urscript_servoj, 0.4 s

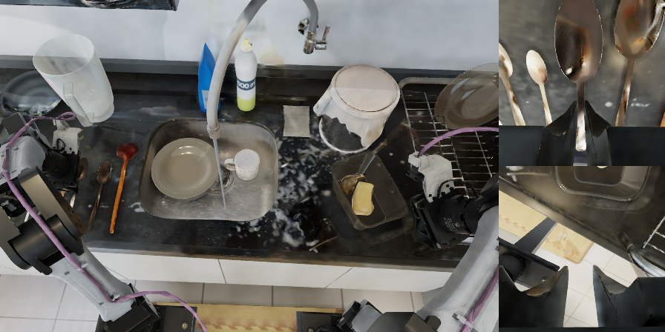R joints -40 74 81 -89 -23 -69, 179 -335 217, 35 22 -91, 50 -87 -2, 25. L joints 38 115 85 -48 8 38, 316 476 45, 26 3 -97, -2 -100 -4, 7. Camera -32 0 849, 48 1 -88, 4 -100 1
servoj([-0.7061, 1.2960, 1.4091, -1.5523, -0.4033, -1.1988]) # right
rq_move(183) # right
servoj([0.6639, 2.0023, 1.4873, -0.8317, 0.1312, 0.6685]) # left
rq_move(235) # left

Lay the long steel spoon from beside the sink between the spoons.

rq_move(182) # right
servoj([0.6682, 2.0784, 1.5274, -0.8432, 0.1276, 0.6613]) # left
rq_move(255) # left
